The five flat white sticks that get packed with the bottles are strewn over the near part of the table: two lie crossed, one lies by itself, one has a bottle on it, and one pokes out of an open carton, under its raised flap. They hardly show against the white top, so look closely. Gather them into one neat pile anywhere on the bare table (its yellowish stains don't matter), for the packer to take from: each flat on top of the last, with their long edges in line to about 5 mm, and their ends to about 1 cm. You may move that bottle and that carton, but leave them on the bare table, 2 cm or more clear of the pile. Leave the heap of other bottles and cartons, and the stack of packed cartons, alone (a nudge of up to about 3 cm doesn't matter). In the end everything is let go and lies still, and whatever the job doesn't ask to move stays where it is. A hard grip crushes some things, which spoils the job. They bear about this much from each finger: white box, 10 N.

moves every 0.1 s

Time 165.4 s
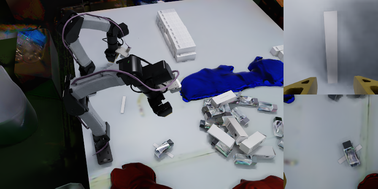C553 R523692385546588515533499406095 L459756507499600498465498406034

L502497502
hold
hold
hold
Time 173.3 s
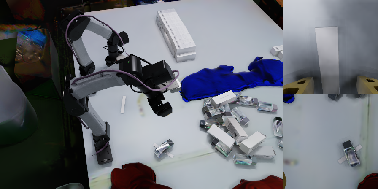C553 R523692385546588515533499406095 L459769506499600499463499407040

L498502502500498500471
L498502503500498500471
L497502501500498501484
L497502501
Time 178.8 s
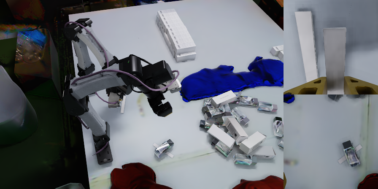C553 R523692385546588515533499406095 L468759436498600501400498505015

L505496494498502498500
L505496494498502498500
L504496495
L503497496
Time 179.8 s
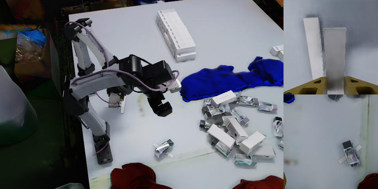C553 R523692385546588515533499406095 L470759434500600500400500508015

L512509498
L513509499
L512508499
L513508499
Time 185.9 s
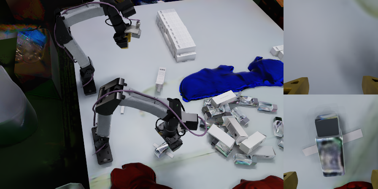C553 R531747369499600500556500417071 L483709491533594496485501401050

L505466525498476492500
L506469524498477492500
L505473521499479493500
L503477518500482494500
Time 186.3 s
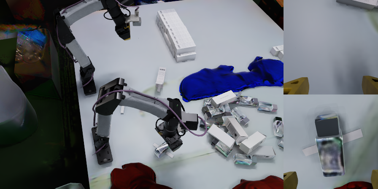C553 R531747369499600500556500417071 L485702498539592503509499400050

L502482512501488496500
L502484511501490496500
L502485510501491497500
L502485511502491496500
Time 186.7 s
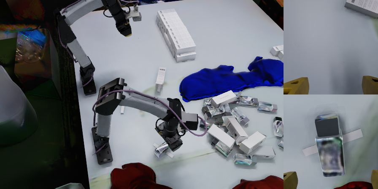C553 R531747369499600500556500417071 L485699502540592506519498402050

L503485511502492496500
L502485510503492496500
L503485510503493496500
L503485510503493496500
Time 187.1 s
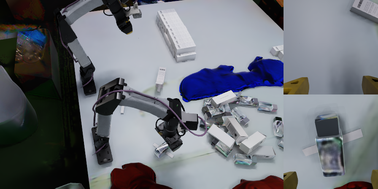C553 R531747369499600500556500417071 L485697504540591510526499403050

L502486509502494497500
L502488506502496497500
L501490504502497497500
L501492502502498497500
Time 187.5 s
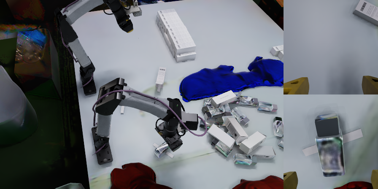C553 R531747369499600500556500417071 L486696505541591511530498404050

L501492502502499497500
L501492502503499497500
L501492502503500498500
L501492502502500498500
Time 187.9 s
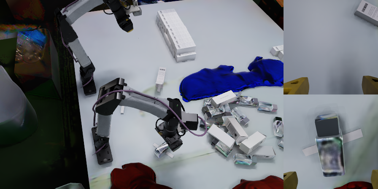C553 R531747369499600500556500417071 L486695506541590513531499405050

L501494501
L500498500
hold
hold
R497509498500499500500
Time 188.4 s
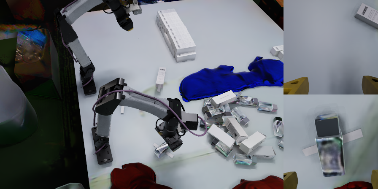C553 R531747369499600500556500417071 L486694506542590513531500405050

R493519497500497500500
R492529497500496500500
R496530497500495499500
R503526497500495496500
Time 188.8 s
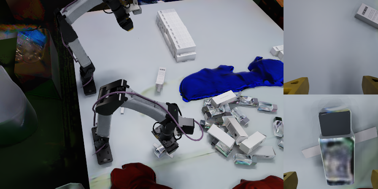C553 R527755369496600500558502418071 L486694506542590513531500405050

R506518497500495496500
R506515497500496496500
R506513498500496497500
R503515498500496498500
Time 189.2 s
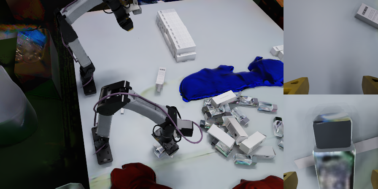C553 R528760369498600500560501420071 L486694506542590513531500405050

R502514498500497499500
R501513498500497499500
R502511498500497499500
R501511498500497499500
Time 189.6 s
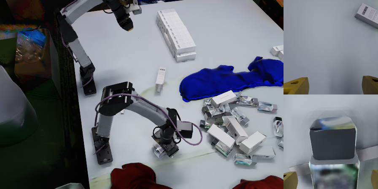C553 R528763369498600500562501421071 L486694506542590513530500405050

R501511498
R500508498
R500505499
R500503498
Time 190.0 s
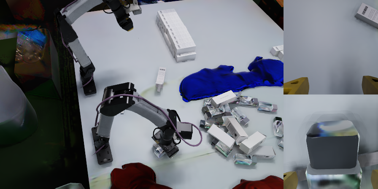C553 R528765369499600500562501422071 L486694506542590513530500405050

R500502499
R499502499
R499502499
R499502499
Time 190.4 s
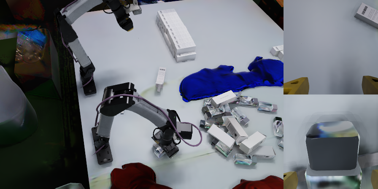C553 R528766369499600500563500422071 L486694506542590513530500405050

hold
hold
hold
R499500500500500500460
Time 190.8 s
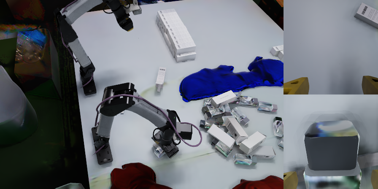C553 R528766368499600500563500423062 L486694506542590513530500405050

R499500500500500500460
R500500500500500500476
R500499500500500500494
R500499500500500500494
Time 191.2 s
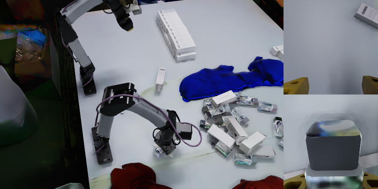C553 R528766368499600500563500423035 L486694506542590513530500405050

R500499500500500500495
R500500500500500500505
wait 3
R503487504500502500500
R506475508500505500500
R513469515500513500500
R520468520500520498500
R521476527500525499500
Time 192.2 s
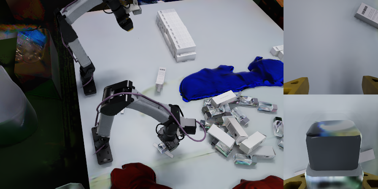C553 R533759372500600500555499417035 L486694506542590513530500405050

R519485529500529501500
R519493530500531502500
R520496530500532501500
R522497530500533500500
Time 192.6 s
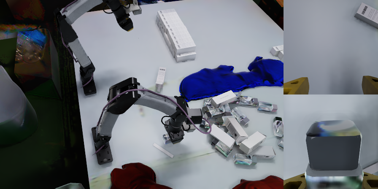C553 R539758380499600500532500405035 L486694506542590513530500405050

R523498528500532499500
R517498521500525499500
R511504514500519499500
R507509509500515499500
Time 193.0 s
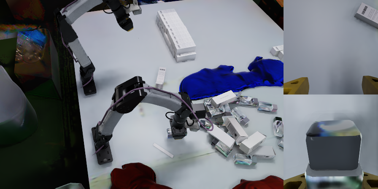C553 R543759386498600500510500401035 L486694506542590513530500405050

R507511507500511499500
R508512508500509498500
R507511508500507498500
R506510508500506498500
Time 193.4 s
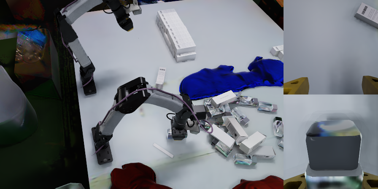C553 R544763386498600500502500400035 L486694506542590513530500405050

R505509507500505498500
R504508506500503498500
R503508506
R503508506
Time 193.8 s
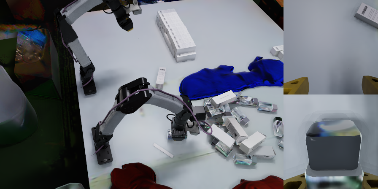C553 R544766387498600500500500400035 L486694506542590513530500405050

R503506505
R503503505
R503501505
R503501505
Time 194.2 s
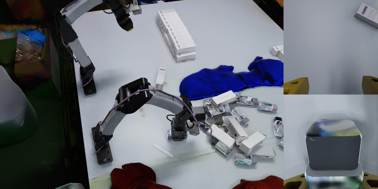C553 R545767387498600500500500400035 L486694506542590513530500405050

R502501505
R502501505
R501501504
R501501504
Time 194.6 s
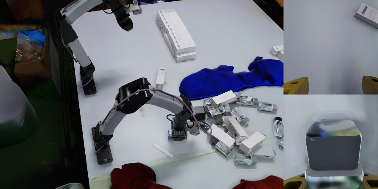C553 R545767387499600500499500400035 L486694506542590513530500405050

R501501504
R501501503500500500534
R500501503501500500534
R501501502501500500521
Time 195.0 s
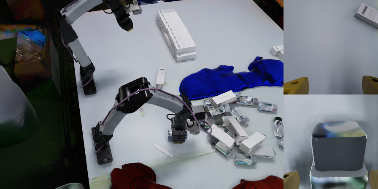C553 R545767388499600500499500400068 L486694506542590513530500405050

hold
hold
hold
R500486500
R500473499
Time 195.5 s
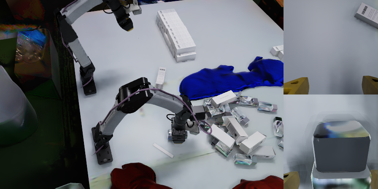C553 R545767388498600500499500400068 L486694506542590513530500405050

R498460495500507500500
R496451492500513499500
R488454483500519498500
R482458474500523498500
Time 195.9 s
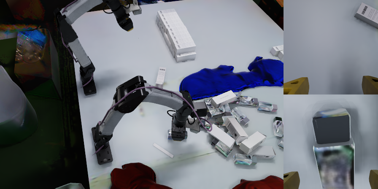C553 R544757387498600500489500401068 L486694506542590513530500405050

R477470466500526498494
R473482464499526500494
R478490476499518501489
R483492479499516500489
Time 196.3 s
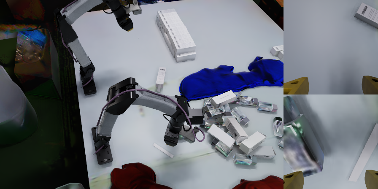C553 R538754378497600501467500406059 L486694506542590513530500405050

R486492480499514498489
R485491478499515497489
R491489482499512496489
R495491486499510496489
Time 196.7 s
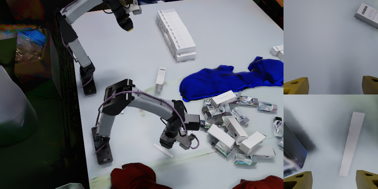C553 R533754372496600501454499411040 L486694506542590513530500405050

R497495489499509496493
R496497489499509496500
R496497490499508496500
R498495490499508496500
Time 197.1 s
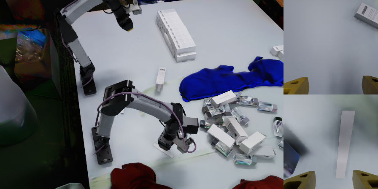C553 R531756370495600501447498415036 L486694506542590513530500405050

R498495490499508496500
R498495490499508496500
R498494492499505496500
R500492494499503496500
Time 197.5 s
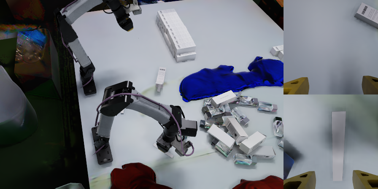C553 R530757369495600501442498418036 L486694506542590513530500405050

R502490496499502496500
R501490496499502496500
R501490496499501496500
R501490496499501496500
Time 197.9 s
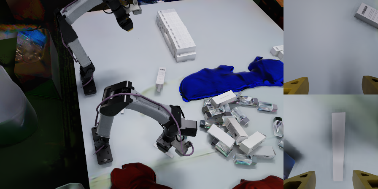C553 R530757368497600501442499419036 L486694506542590513530500405050

R501492496499501497500
R500496497
hold
hold
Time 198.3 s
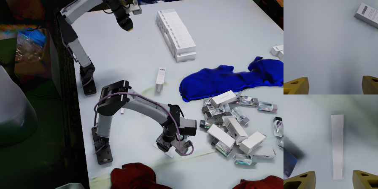C553 R530755368499600501441500419036 L486694506542590513530500405050

hold
R497509500
R495517500
R493523500
R497523499
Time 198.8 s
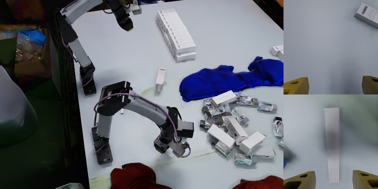C553 R527760368497600501441499419036 L486694506542590513530500405050

R500520499
R504518498
R505516498
R505515499
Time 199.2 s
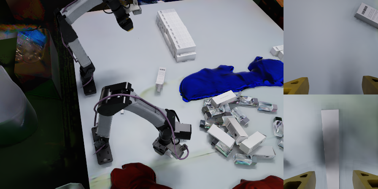C553 R527764368500600501441501419036 L486694506542590513530500405050

R502516499
R501515499
R500515500
R500515500
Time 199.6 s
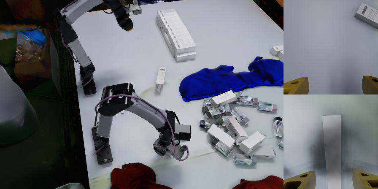C553 R528766368501600501441501419036 L486694506542590513530500405050

R499516500
R499513500
R500510500
R500508500
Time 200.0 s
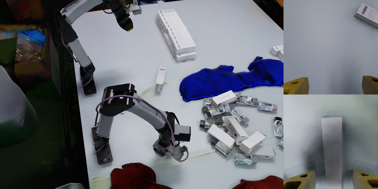C553 R528768368501600501441501419036 L486694506542590513530500405050

R499508500
R499508500
R498508500
R498506500
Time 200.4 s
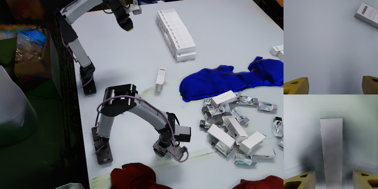C553 R528769368500600501441501419036 L486694506542590513530500405050

R500503500
R500503500
R500503500500499501476
R500503500500499501476
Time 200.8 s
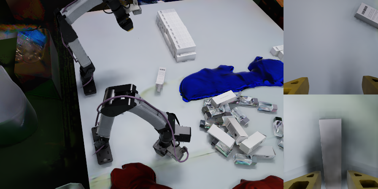C553 R528769368500600500441500419020 L486694506542590513530500405050

R499503500500499501486
R499503500
R499503500
R499503501
R499503501500499501507
R499503500
R499503500
R499503500
R499503500
R499503500
R499503500
R499503500
R499492500
R499481500
R497469504500492500500
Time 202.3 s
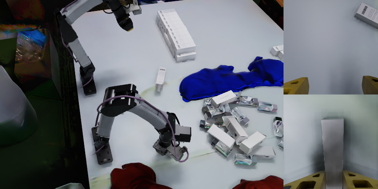C553 R527768368498600500441499419015 L486694506542590513530500405050

R497458507500485499500
R494453511500478498500
R493452515500474497500
R488459521500471498500
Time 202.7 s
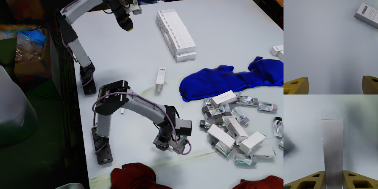C553 R526758370499600500456500410015 L486694506542590513530500405050

R484465524500471499500
R482471527500471499500
R481475529500471498500
R480480529500471498500
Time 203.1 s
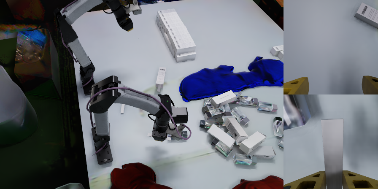C553 R522752379499600500483500401015 L486694506542590513530500405050

R478486529500471499500
R477490528500472500500
R477491529500472499500
R478491529501472498500
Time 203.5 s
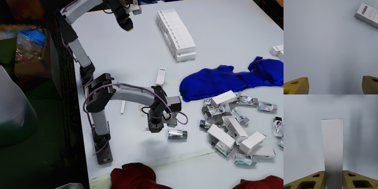C553 R516751389498600500511500401015 L486694506542590513530500405050

R479491529501472498500
R480491528501472498500
R479492528501472498500
R478492528501473498500
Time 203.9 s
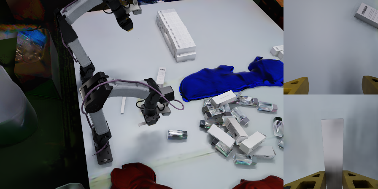C553 R510751399498600500539500408015 L486694506542590513530500405050

R479491528501473498500
R480491528501473498500
R479492527501473499500
R479492527501473499500
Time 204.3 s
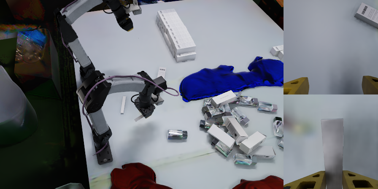C553 R504751408499600499562500422015 L486694506542590513530500405050

R479492527501473499500
R480492528502473499500
R481492528502473499500
R482492529502473499500
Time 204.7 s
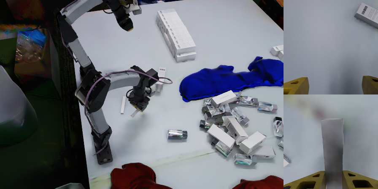C553 R497751417499600499581500442015 L486694506542590513530500405050

R483492531502473499500
R484493532502473499500
R484494532502473499500
R485498531502473499500
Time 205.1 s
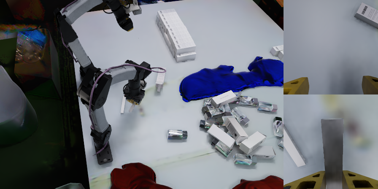C553 R491751426498600498594501466015 L486694506542590513530500405050

R486501529503473499500
R491500521503480499500
R492501515504486498500
R492502511504491498500
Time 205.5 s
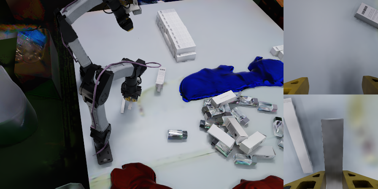C553 R488754431499600498599501484015 L486694506542590513530500405050

R491505508503493498500
R490506504502494499500
R491505504502495499500
R492504504502495500500
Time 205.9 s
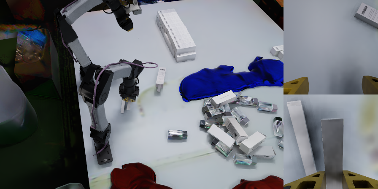C553 R485756432499600499599501488015 L486694506542590513530500405050

R492503504502496500500
R492504503502496500500
R492504503501496500500
R494502503501497500500
